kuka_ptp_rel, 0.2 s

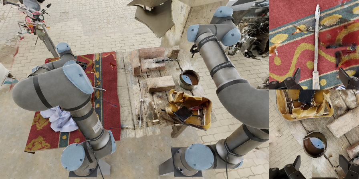R joints -87 -100 -84 -87 90 207, 568 -413 308, -1 0 -100, 42 91 0, 87. L joints -64 -108 -106 -56 90 127, 558 426 102, 0 0 -100, -98 20 0, 88. Camera -106 16 990, 54 -1 -84, 0 -100 1

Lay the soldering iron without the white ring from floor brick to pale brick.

R: PTP_REL {A1 0.07, A2 -0.14, A3 0.18, A4 -0.05, A5 0.00, A6 -0.20}
R: GRIP(87.5)
